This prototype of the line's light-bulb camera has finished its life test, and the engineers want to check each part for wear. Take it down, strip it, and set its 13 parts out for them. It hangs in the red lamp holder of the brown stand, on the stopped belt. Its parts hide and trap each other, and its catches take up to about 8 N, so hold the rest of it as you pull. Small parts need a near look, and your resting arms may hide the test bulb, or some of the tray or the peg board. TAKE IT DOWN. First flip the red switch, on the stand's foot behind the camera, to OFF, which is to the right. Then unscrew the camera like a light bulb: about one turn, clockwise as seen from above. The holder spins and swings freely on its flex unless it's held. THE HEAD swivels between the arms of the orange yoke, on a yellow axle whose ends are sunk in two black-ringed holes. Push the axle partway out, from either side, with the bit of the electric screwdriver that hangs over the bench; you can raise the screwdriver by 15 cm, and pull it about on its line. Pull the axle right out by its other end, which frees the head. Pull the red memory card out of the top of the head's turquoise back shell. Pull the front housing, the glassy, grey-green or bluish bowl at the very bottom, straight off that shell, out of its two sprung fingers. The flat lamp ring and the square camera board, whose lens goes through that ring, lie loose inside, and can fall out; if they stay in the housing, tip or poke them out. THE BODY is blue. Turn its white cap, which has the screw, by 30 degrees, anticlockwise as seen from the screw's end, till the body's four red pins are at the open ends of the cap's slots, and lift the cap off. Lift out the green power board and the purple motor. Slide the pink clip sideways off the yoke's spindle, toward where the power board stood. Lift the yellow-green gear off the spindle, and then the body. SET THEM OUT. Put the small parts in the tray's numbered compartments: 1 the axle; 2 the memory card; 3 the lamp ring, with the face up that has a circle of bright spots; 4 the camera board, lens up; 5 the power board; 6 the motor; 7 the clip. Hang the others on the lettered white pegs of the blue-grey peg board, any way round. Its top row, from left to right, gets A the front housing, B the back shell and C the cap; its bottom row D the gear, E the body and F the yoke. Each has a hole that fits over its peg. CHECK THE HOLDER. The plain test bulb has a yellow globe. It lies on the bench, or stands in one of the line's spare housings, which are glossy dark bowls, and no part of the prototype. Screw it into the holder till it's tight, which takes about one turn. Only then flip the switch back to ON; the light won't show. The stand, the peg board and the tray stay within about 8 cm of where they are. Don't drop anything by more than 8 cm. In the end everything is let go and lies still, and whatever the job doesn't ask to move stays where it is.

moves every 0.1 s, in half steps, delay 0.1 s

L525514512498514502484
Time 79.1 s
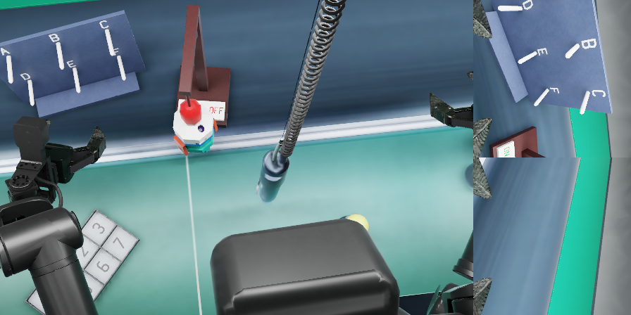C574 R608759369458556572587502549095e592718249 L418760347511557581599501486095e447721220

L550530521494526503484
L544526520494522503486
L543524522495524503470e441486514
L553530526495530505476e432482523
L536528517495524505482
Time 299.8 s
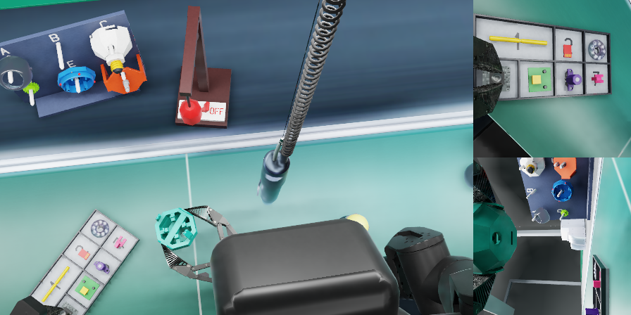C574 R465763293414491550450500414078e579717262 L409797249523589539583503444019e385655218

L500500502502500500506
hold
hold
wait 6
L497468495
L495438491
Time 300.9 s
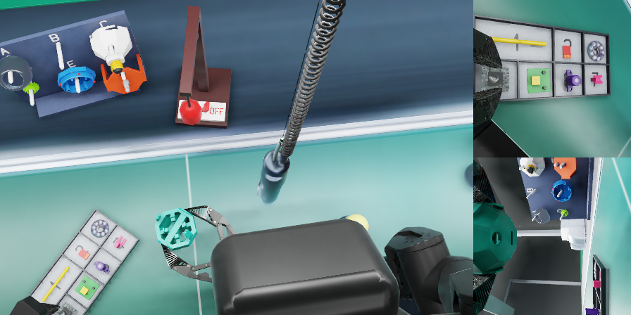C574 R465763293414491550450500414078e579717262 L409796249523588540583504444028e385653219

L521432507489500507500
L555438526478498511500
L575448553485498504500
L571466556494498499500
L564476549494496499500
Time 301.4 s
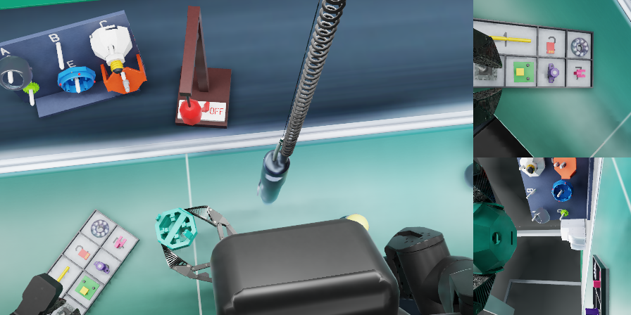C574 R465763293414491550450500414078e579717262 L418782253517594530584502446028e384638226

L541482536
L543480538498500498500
L549480537494498497500
L565474554497498495500
L541482538
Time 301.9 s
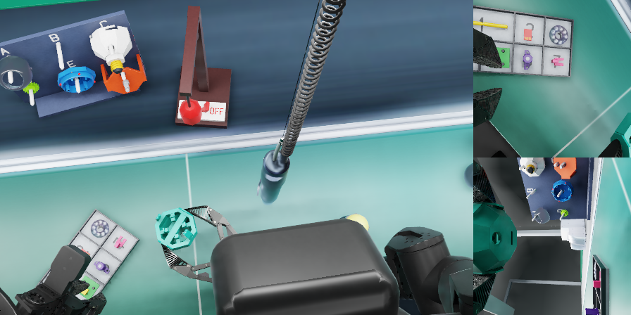C574 R465763293414491550450500414078e579717262 L430778261517596524586498449028e384639227

L541476540499498496509
L547472537492498497509
L559464553497500495507
L539474542
L537472539499500496524
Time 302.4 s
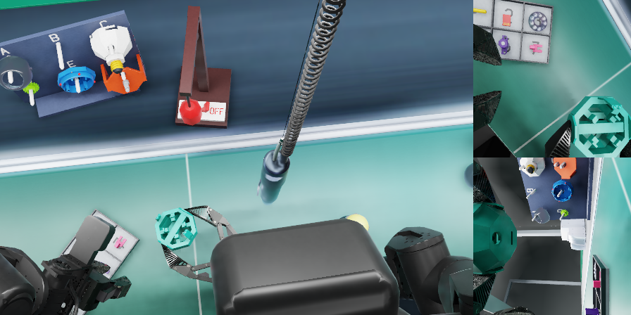C574 R465763293414491550450500414078e579717262 L441773268519596518587492451036e384644226

L545468537495500495523
L555458554499502494517
L535472539501502496507
L534472543502500498525
L543466538498500498523
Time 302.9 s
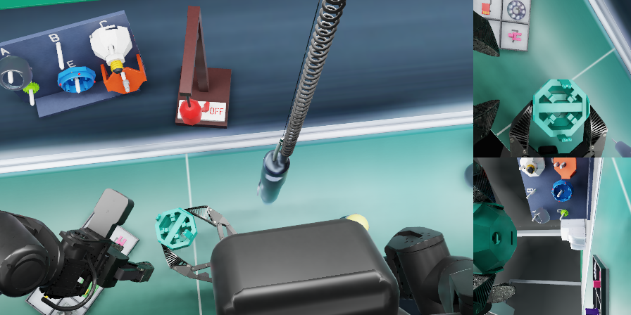C574 R465763293414491550450500414078e579717262 L451766275523596515586487451058e385657225

L556460550503502494518
L533472541503502496507
L530478532504502499515
L526482528504500503514
L531484523504500501511
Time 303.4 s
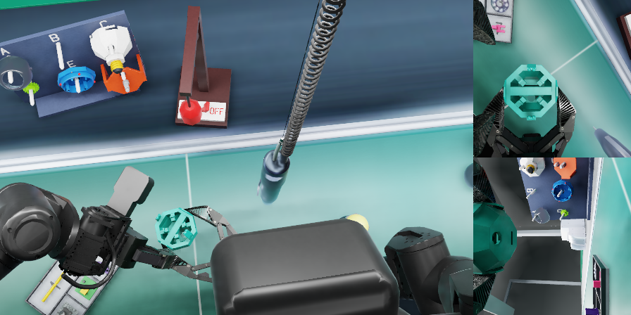C574 R465763293414491550450500414078e579717262 L460760282523596513586486451084e389675228

L521488521504500501505
L518490515
L514490514
L512492512
L510492512504500501500
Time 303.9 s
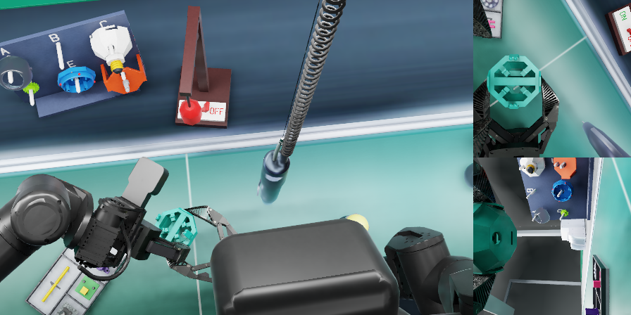C574 R465763293414491550450500414078e579717262 L466757286523596515586487451095e393681233

L511492510
L513492510
L507494507
L501498504
hold
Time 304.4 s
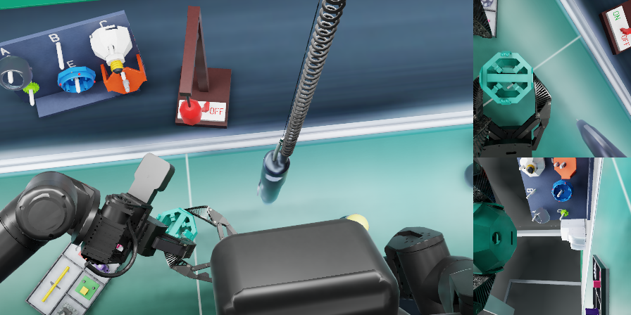C574 R465763293414491550450500414078e579717262 L468756288523596516586488451095e394684235

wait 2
L503518505
L507536507502502498500
L510530497
L508524497
L508524503
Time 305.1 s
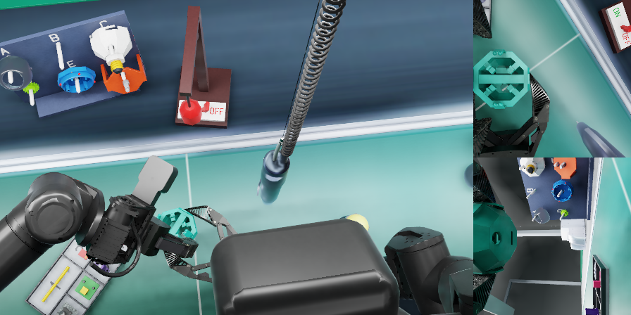C574 R465763293414491550450500414078e579717262 L469761289523596517586488450095e396686235

L508524499
L505514497
L505512497e498496500
L504514499e498498502
L502514502
